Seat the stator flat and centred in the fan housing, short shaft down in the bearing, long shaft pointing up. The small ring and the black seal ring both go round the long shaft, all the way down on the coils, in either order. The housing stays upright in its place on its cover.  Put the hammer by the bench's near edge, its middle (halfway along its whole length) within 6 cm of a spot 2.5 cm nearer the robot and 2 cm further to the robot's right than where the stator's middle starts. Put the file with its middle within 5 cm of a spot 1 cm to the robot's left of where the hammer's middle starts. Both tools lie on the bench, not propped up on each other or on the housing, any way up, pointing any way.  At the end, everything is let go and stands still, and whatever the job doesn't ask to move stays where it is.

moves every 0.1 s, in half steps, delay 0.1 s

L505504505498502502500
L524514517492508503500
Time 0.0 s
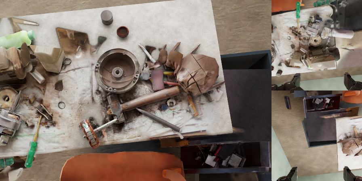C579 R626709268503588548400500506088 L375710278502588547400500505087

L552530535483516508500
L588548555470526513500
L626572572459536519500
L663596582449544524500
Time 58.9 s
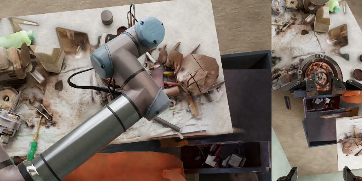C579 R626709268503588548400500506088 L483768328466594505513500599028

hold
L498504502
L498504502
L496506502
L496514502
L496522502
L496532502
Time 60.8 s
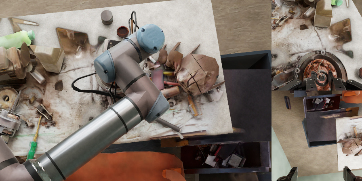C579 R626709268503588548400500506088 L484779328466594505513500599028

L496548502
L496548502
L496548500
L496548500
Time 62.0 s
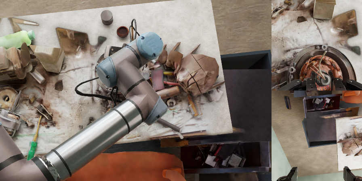C579 R626709268503588548400500506088 L484793328466594505513500599028

L496504500500500500508
L498502500500500500508
hold
hold
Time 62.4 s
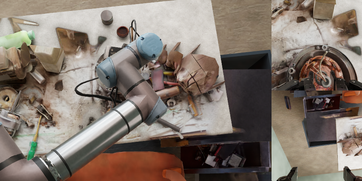C579 R626709268503588548400500506088 L483794328465594505514500599036

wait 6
L498474500
L498448502
L500436500502496496500
L502428502505492493500
L502418502510482485505
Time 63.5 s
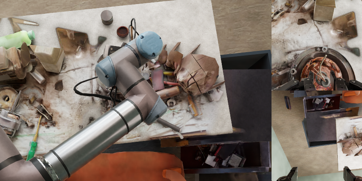C579 R626709268503588548400500506088 L483790328465594505513500599036

L502408502515476480505
L504398497519470474505
L505394489521468472505
L510400471522466470500
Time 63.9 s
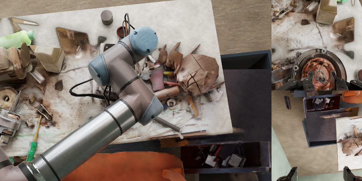C579 R626709268503588548400500506088 L484780328472596507504494600040

L514406453522464468500
L513432457517474476500
L510454467510482483500
L506474481505490491500
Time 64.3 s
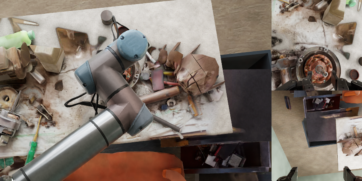C579 R626709268503588548400500506088 L485769324482598512489486598041

L503486490503494494500
L503492494
L502494496
L502496498
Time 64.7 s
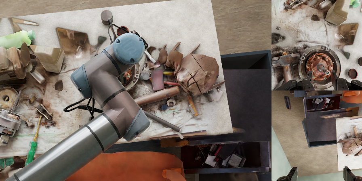C579 R626709268503588548400500506088 L485767322485598513485485598041

hold
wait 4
L505510493
L517538476502498498500
L530578449505494495500
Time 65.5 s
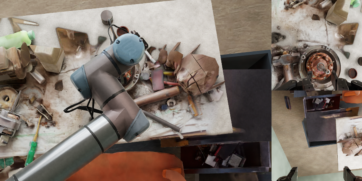C579 R626709268503588548400500506088 L486767322485598513485484598041

L540618418509488491500
L543648390512484487500
L538664370512482485500
L527662362510482485500
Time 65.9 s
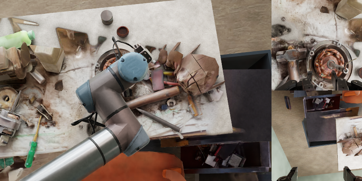C579 R626709268503588548400500506088 L490779313488598516480482596041

L514644371510484485500
L505612396507486489500
L498574429505490493500
L497544457502494496500
